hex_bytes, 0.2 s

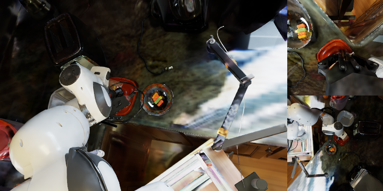R -391 937 282, 0 100 0, -85 0 -52, 9. Camera 961, -27 91 30, 96 28 0

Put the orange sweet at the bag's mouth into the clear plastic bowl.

80F8017CE800800800F1D
